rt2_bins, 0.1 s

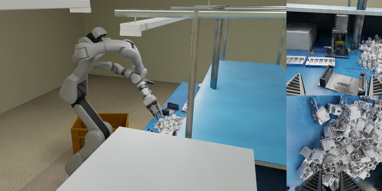R 520 -62 74, 63 -37 -68, 77 19 61, 31. L 337 260 199, 93 0 -36, 1 -100 2, 119. Camera 993 -1658 848, -33 88 -34, 94 35 0

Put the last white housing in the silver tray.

0 129 127 127 128 128 128 189 128 128 128 128 128 128 2
